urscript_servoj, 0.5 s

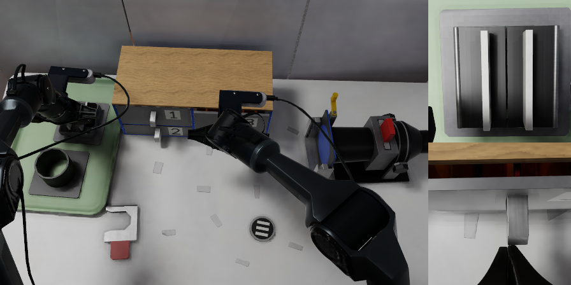R joints 41 123 -97 -25 52 56, 414 -23 113, 41 0 -91, -3 -100 -1, 0. L joints 7 124 -89 -3 43 12, 480 346 66, 28 -2 -96, -7 -100 0, 98. Camera -17 -7 956, 44 1 -90, 3 -100 0
servoj([0.7093, 2.1445, -1.6848, -0.4276, 0.9026, 0.9805]) # right
rq_move(255) # right
servoj([0.1223, 2.1714, -1.5504, -0.0611, 0.7464, 0.2139]) # left
rq_move(3) # left

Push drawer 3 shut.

servoj([0.6858, 2.1692, -1.7270, -0.4327, 0.9083, 0.9491]) # right
servoj([0.1210, 2.1730, -1.5653, -0.0650, 0.7337, 0.2155]) # left
rq_move(0) # left
